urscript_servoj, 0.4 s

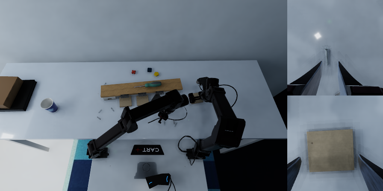R joints -11 85 58 -39 -9 -18, 336 -334 43, 40 8 -91, 18 -98 -1, 88. L joints -67 145 145 -96 -8 -122, 219 -103 37, 9 16 -98, 84 -55 -1, 23. Camera -145 6 933, 49 1 -87, 1 -100 -1
servoj([-0.1960, 1.4885, 1.0051, -0.6790, -0.1559, -0.3220]) # right
rq_move(0) # right
servoj([-1.1661, 2.5308, 2.5368, -1.6675, -0.1473, -2.1249]) # left
rq_move(187) # left

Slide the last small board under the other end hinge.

servoj([-1.1701, 2.5316, 2.5469, -1.6869, -0.1411, -2.1318]) # left
rq_move(190) # left
